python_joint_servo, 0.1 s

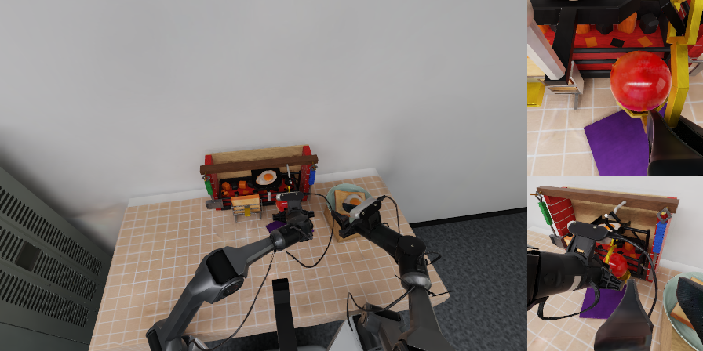R joints -25 54 -31 79 52 -95, 280 -244 265, 82 46 -33, 48 -87 -1, 42. L joints -61 132 -111 50 58 -82, 387 -110 126, 72 -2 -69, -2 -100 1, 7. Camera -121 14 939, 65 -4 -76, -10 -99 -3
right.servo_j([-0.436, 0.951, -0.545, 1.376, 0.906, -1.664])
right.gripper.move(0.042)
left.servo_j([-1.058, 2.298, -1.946, 0.869, 1.008, -1.435])
left.gripper.move(0.007)

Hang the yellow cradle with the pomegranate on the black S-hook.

left.servo_j([-1.067, 2.297, -1.930, 0.886, 1.009, -1.458])
left.gripper.move(0.000)
